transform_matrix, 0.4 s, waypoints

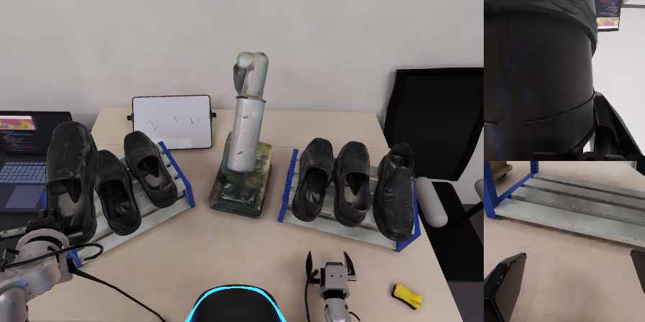R 274 -255 56, 97 -11 -22, -8 -99 15, 86. L 265 353 327, 80 39 -45, -35 92 19, 7. Camera 1 3 837, 61 -3 -79, -2 -100 2
right matrix: 0.231 -0.080 0.970 0.274 0.128 -0.985 -0.112 -0.255 0.965 0.150 -0.217 0.056; gripper: 0.086
left matrix: -0.490 -0.346 0.800 0.265 -0.004 0.919 0.395 0.353 -0.872 0.190 -0.451 0.327; gripper: 0.007

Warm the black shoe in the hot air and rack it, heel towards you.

right matrix: 0.231 -0.081 0.970 0.274 0.128 -0.985 -0.112 -0.255 0.965 0.150 -0.217 0.056
left matrix: -0.539 -0.473 0.697 0.272 -0.193 0.875 0.444 0.392 -0.820 0.105 -0.563 0.289; gripper: 0.000
